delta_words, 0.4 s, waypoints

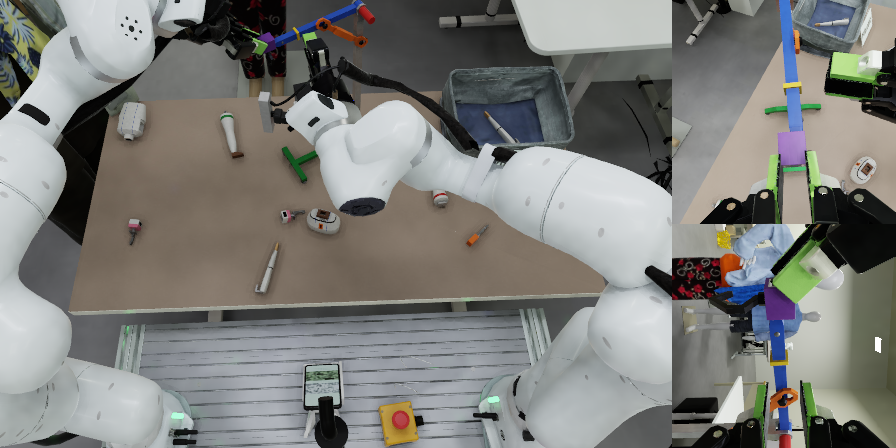R -51 670 697, -26 2 96, -1 -100 1, 29. L -149 663 698, 62 71 34, 50 -2 -86, 22. Camera 1093, -1 89 45, 100 1 0

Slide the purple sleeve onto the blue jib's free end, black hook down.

R left 15 down 4 away 47 tipaway 1 open 1 L right 0 close 21
